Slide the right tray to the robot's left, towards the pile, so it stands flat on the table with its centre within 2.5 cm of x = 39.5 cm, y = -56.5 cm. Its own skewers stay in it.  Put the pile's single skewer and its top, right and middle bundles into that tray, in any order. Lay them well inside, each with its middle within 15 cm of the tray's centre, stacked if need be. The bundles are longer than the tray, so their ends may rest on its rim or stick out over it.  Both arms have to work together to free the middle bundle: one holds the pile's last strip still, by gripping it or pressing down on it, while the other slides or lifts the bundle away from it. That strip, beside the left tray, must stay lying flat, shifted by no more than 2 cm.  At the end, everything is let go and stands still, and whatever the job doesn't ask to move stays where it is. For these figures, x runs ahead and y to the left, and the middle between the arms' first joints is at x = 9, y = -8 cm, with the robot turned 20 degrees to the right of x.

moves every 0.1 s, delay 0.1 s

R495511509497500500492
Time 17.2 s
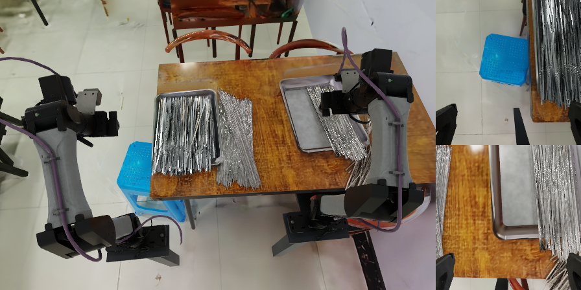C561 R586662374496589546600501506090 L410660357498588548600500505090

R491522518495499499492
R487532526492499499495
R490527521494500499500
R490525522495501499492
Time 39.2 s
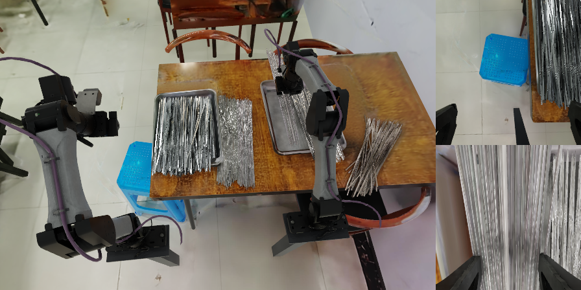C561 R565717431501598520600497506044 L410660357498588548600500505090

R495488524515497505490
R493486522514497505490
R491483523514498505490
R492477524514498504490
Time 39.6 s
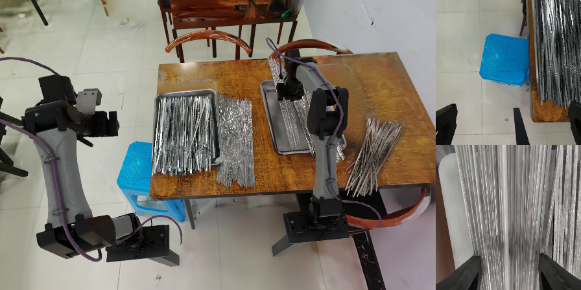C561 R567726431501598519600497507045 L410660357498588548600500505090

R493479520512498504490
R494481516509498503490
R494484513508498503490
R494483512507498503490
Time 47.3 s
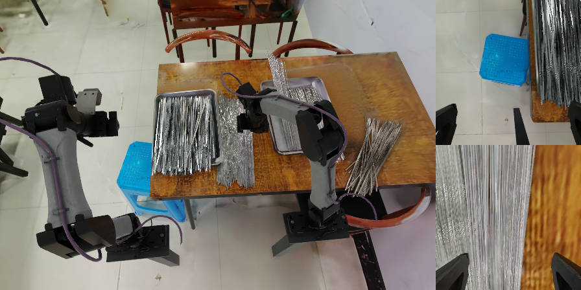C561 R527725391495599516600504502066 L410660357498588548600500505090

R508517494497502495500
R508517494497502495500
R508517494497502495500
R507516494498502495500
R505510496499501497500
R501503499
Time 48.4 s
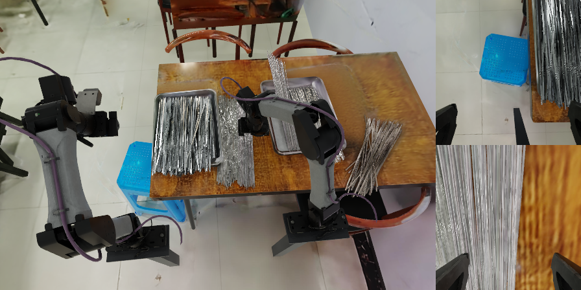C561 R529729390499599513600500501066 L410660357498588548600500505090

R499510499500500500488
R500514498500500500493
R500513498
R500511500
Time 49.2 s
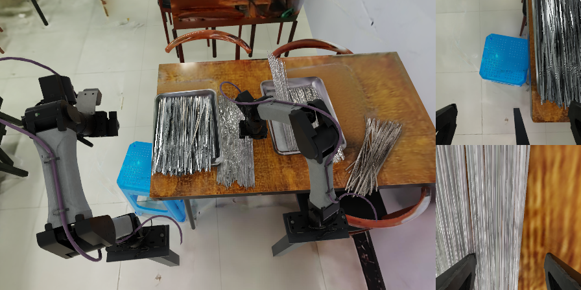C561 R528734389499599514600500501055 L410660357498588548600500505090

R500508500
R500505500
R500503500
R500502500
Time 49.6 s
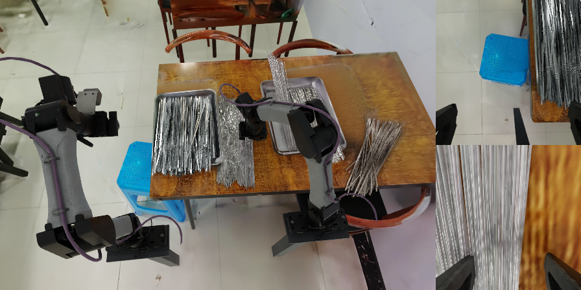C561 R528736389500599514600500501055 L410660357498588548600500505090

R500502500
R500502500
R500502500
R500502499
R500502499
R500502500
R500502499
R500502499
R500502500
R500502499499500500460
R500502499499500500460
R501503499499500499465
R501502499499500500470
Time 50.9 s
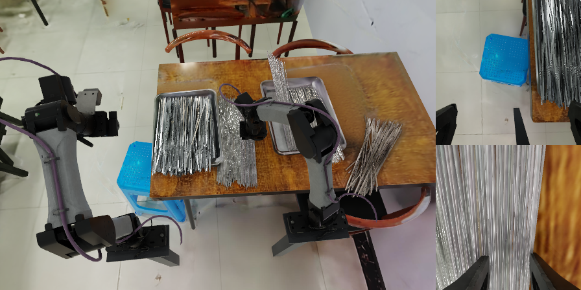C561 R528736390500599514600500501031 L410660357498588548600500505090

R501503499499500500470
R501503499499500500470
R500482501500500501490
R499462502502500502490
R498442504503500503490
R496423507505500504490
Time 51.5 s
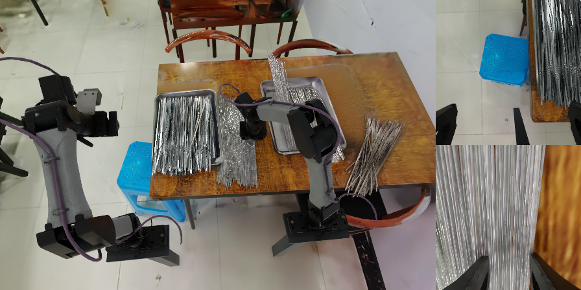C561 R529735389501599513600499501031 L410660357498588548600500505090

R494428509507500505490
R496423515510500507490
R502425516510500507490
R517434517508500506490
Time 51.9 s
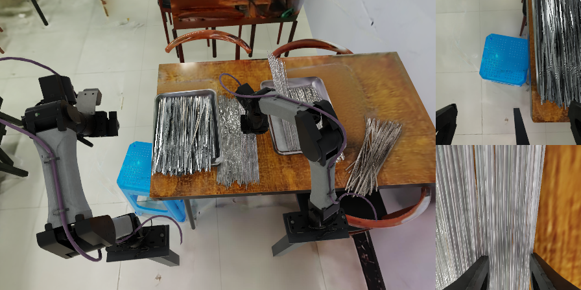C561 R528723389501599513600499501031 L410660357498588548600500505090

R529441518507499506490
R529451517507499505490
R532458517507498504490
R531463516507496504490
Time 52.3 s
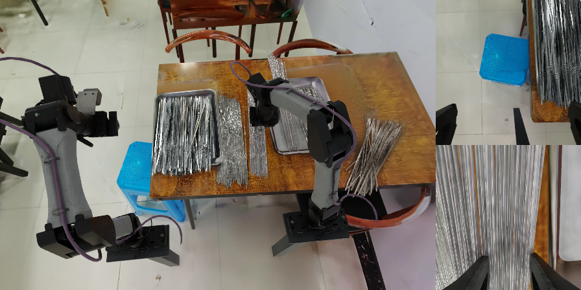C561 R538716392501599512600499498031 L410660357498588548600500505090

R531465515507495505490
R535467515507495505490
R540469515507496504490
R538471513506495503490
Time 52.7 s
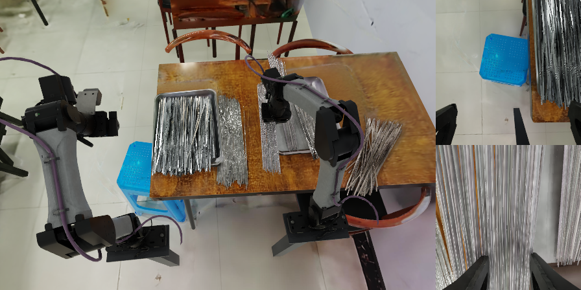C561 R549714395501599511600499499031 L410660357498588548600500505090

R537471513506495503490
R537471513506495503490
R535471513506495503490
R537471514507495503490
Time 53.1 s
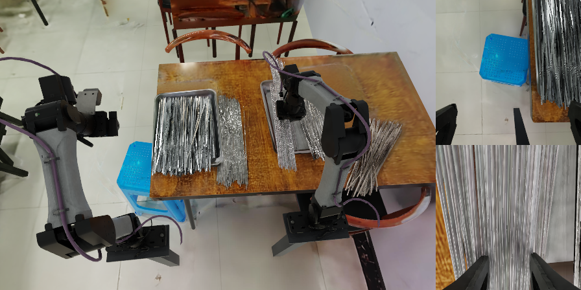C561 R563714397502600509600498499031 L410660357498588548600500505090

R538471516507494502490
R536471517507494503490
R537471519507495502490
R538472521507495502490
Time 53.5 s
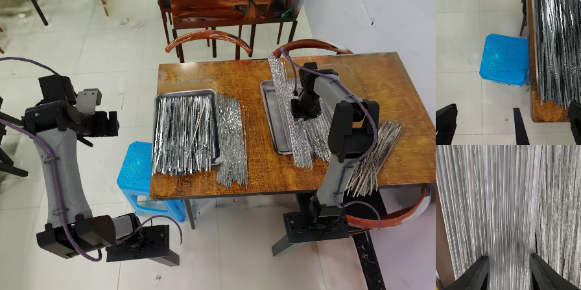C561 R577713398502600508600498499031 L410660357498588548600500505090

R535476520506495502490
R537480519505495502490
R539482517504495501490
R535481516504495501490
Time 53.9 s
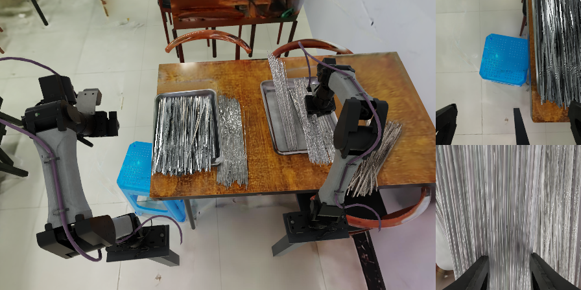C561 R590712401503600507600497500031 L410660357498588548600500505090

R532486516504495501490
R530492515503495501490
R520501511501495501490
R510506509501496502490
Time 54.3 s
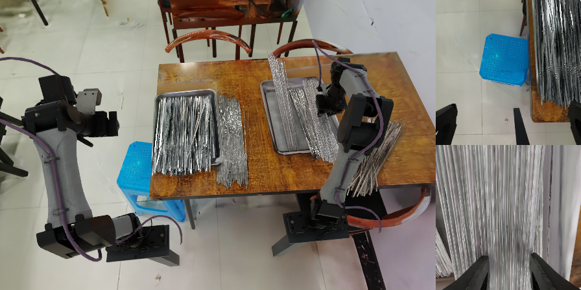C561 R600715403503600504600497502031 L410660357498588548600500505090

R504505507501497502490
R502496509504497501490
R501494508505498501490
R501494507504498501490
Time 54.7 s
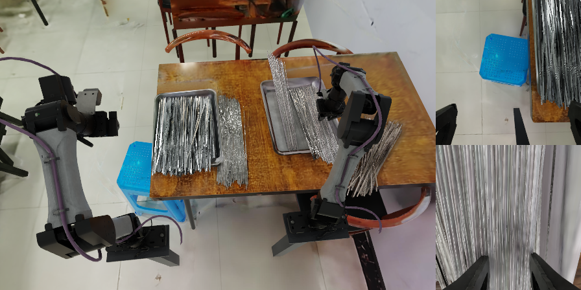C561 R602722403502600500600498503031 L410660357498588548600500505090

R500496505503498501490
R500495504503498501490
R500495503503498501490
R500495503503499501490
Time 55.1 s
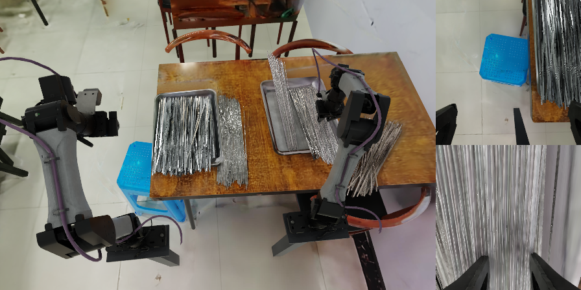C561 R603724403502600500600498503031 L410660357498588548600500505090

R500496502502499502490
R500498500
R500498499
R499497499500499502518
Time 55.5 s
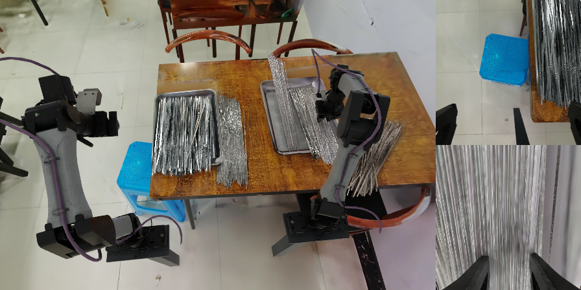C561 R603725404502600501600498503031 L410660357498588548600500505090

R499497499500499502518
R500497499501499502516
R500497499
R499497499
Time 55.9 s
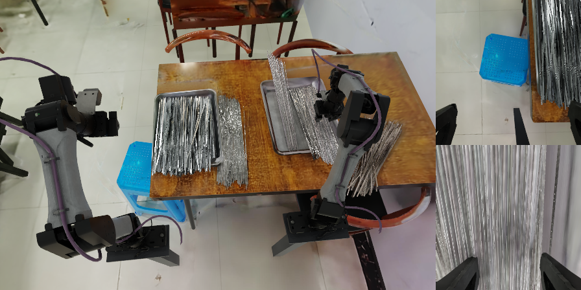C561 R603725404502600501600498503048 L410660357498588548600500505090

R499497499
R499496499
R499497498
R499497498
R499496498
R499496498
R499496499
R499496499
R499496499
R499496499
R499496499
R499496499
R499496499
R499496499
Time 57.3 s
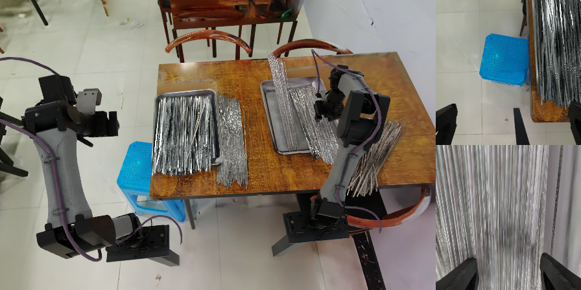C561 R602725404501600501600498504048 L410660357498588548600500505090

R499496499
R500496499
R500496499
R501496499
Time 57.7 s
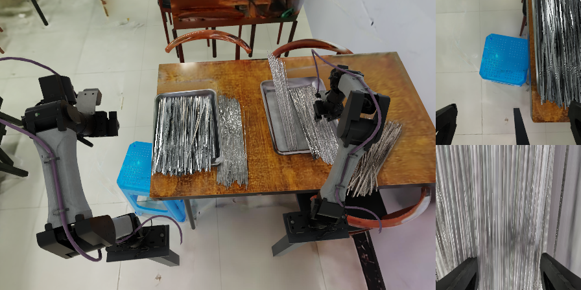C561 R602725404500600501600500505048 L410660357498588548600500505090

R501497499
R501496500
R500482499 L513507497498502500490
R499467499 L527513495497503500490
R498453500 L537519492495504499494
R487456502503500499505 L538518490496502500490
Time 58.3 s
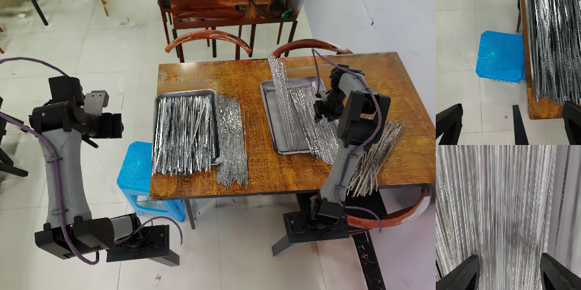C561 R601722403500600500600500505048 L416663356501589545600499500081

R475467498502501499505 L535516491497500500490
R465480493501501499500 L534517491497500500495
R457491493500501499507 L533517492497499500490
R455497492501503499506 L532517493497499500490
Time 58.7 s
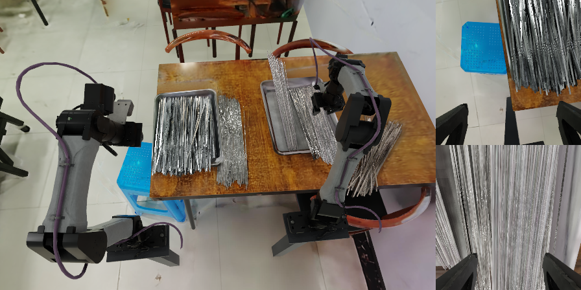C561 R595712403500600503600500507054 L430669352505592539600498492070

R456500493501504499500 L532517494497498500494
R469500497503505498500 L520512496499497500500
R470499501504505498506 L520512496499497500490
R468498501505505498506 L524514496498498501490
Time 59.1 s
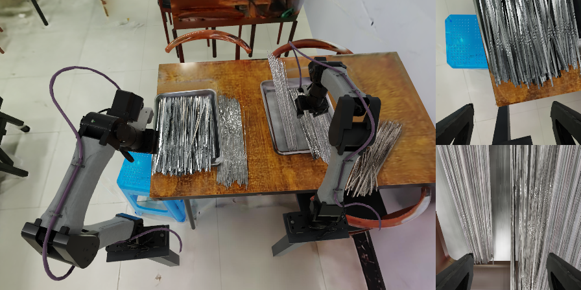C561 R580713400500600501600500508060 L441674349507593535599497488060

R461498501505505498500 L532517494497500501495
R469498501505504498500 L523515496
R469498502505505498506 L521517498497498501490
R468499501505505497506 L524518497497498501490
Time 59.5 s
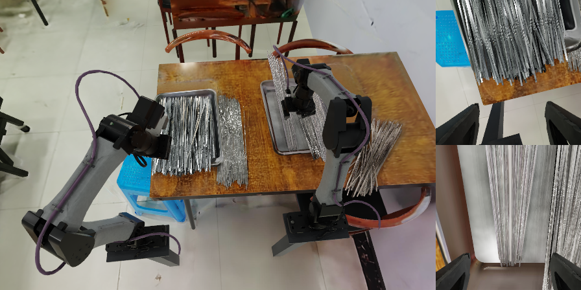C561 R568713399499600503600500508065 L451678346508594532599496485051

R461499501506505497500 L532520496496500501494
R469499501505504497500 L524517497497499501500
R470500501505505497507 L523516498497498501490
R470501502505506497507 L525517497497499501490
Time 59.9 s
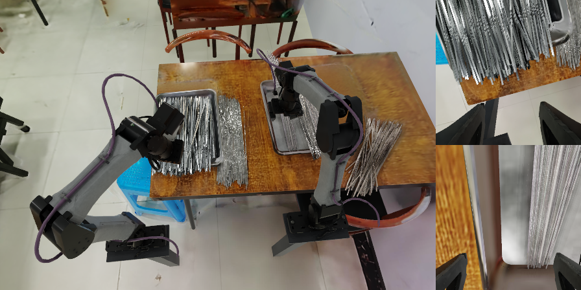C561 R556713398500600505600500509071 L461683344509596527598496481041

R464502502505506497500 L532520495496501501495
R469502503505504498500 L524517496497500501500
R467502505505504498506 L524517496497500501490
R466504507505505497506 L527518495496500500490
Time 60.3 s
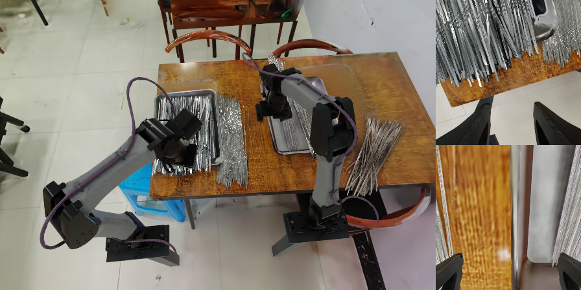C561 R545713396500600506600499508077 L470687342510597523597495478032

R460505507505505497500 L534521493495502500494
R467506504504504497500 L526517495496501500500
R468507503504505497506 L528515496497500499490
R468507504504506496506 L531514495497501499490
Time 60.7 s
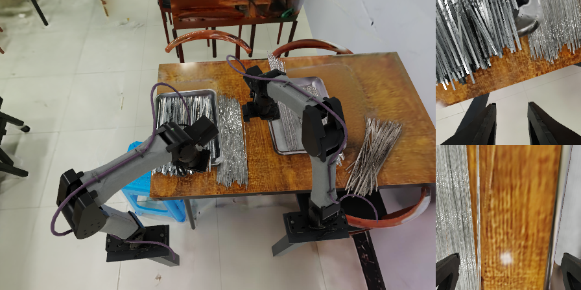C561 R533713395500600509600499508083 L479694340510598519597495475023

R460507504504505496500 L539517493496502499494
R469508502503504496500 L530512496496501498500
R478514501503504496500 L530513496496501498493
R486519502502505496500 L531514495496501498493
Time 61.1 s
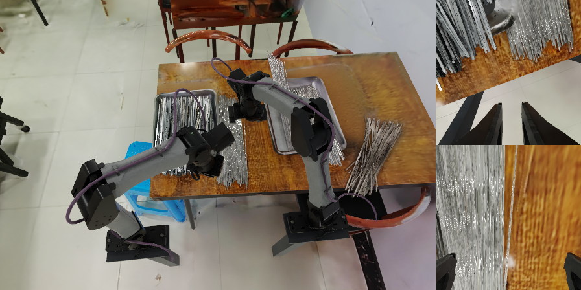C561 R521714395501599511600499507087 L489699337510598514596494472014

R485523505503505496500 L536518494496502498500
R487531506503504497500 L537525493496503499500
R489536508504503498500 L535529494496502499500
R494535509504503498500 L530526496497501498500
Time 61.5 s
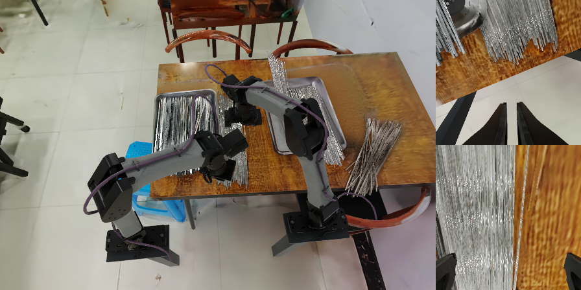C561 R518720394503599510600497505087 L499706335511599510595493469008

R498529507504503498500 L526530498498501498492
R498520507503502497500 L522532499498500498492
R499512507504502498500 L518535499
R499509507504502498500 L510528497
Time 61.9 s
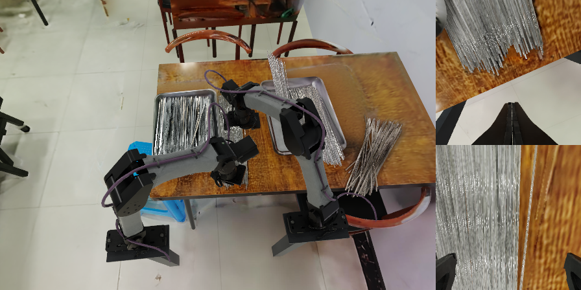C561 R518726394502599510600497505087 L507714334513599508594490467000

R499509506503502497500 L505526497
R500509505502502497500 L504522497
R500509504502502497500 L503524497
R500509504502502497500 L502524496
